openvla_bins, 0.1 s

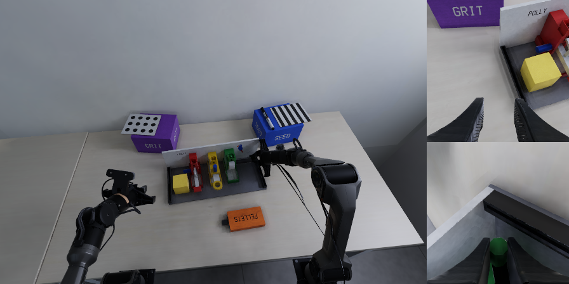R 182 73 988, -57 9 82, 13 99 -2, 16. L -252 159 735, 13 -12 98, 99 11 -12, 29. Camera 874, -3 -62 -79

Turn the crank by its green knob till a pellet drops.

128 126 126 128 128 128 27 128 128 128 128 128 128 77
